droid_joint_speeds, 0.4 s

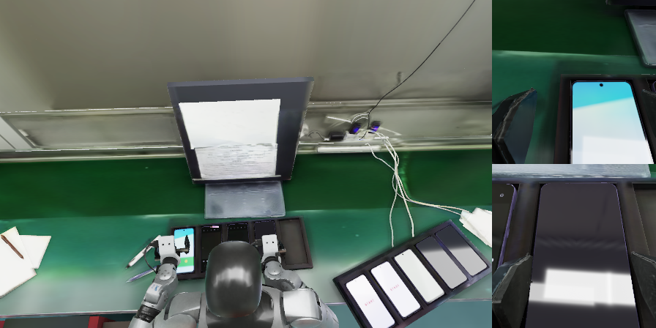R joints -3 -25 34 -37 47 39 -53, 248 -83 28, 81 7 -59, 9 -100 0, 75. L joints 25 49 9 -40 -54 23 26, 256 242 75, 91 7 -42, 7 -100 0, 79. Camera -113 -19 1086, 56 1 -83, -1 -100 -2

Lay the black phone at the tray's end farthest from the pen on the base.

[-0.03, -0.01, -0.03, -0.12, 0.00, 0.04, -0.04, 0.56, 0.00, 0.00, 0.00, 0.00, 0.00, 0.00, 0.00, 0.00]
